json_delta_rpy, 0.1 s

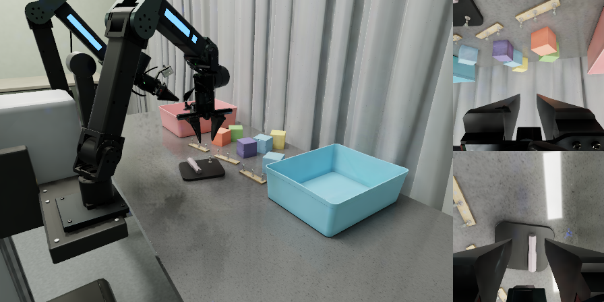R 345 -109 160, 0 0 -100, -98 18 0, 38. L 390 193 221, 79 -30 -53, 35 94 -1, 23. Camera -80 -836 470, 52 76 -39, 82 -57 -1

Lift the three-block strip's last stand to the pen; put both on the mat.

{"done": true}
